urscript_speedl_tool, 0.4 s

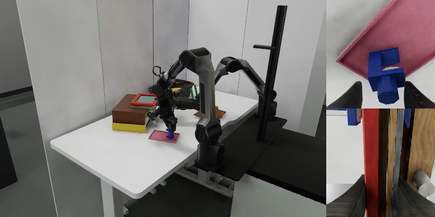R -31 513 1327, -98 0 18, 0 100 0, 26. L 39 576 1149, 21 96 17, -45 -6 89, 39. Camera 636, 0 38 92, 100 -1 0

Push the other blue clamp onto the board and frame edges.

speedl(in_tool([0.000, 0.000, 0.000, 0.00, 0.00, 0.00]), a=5) # right
rq_move(255) # right
speedl(in_tool([-0.005, -0.001, 0.001, 0.03, 0.44, 0.45]), a=5) # left
rq_move(153) # left
